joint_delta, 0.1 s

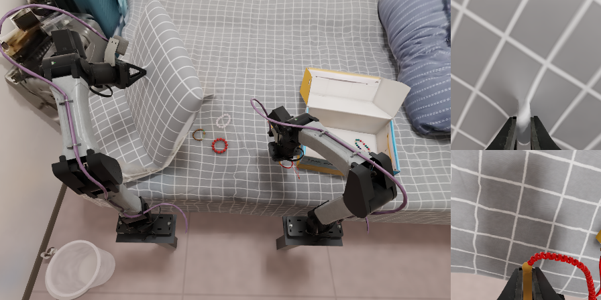R joints 29 87 63 -62 1 16, 237 -181 115, 7 1 -100, 23 -97 1, 6. L joints 18 95 112 -72 55 28, 382 285 393, 57 -68 -47, -61 -73 32, 9. Camera -153 29 924, 46 -1 -89, 1 -100 2

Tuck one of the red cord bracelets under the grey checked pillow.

R500500500500500500494 L498500500520507508491
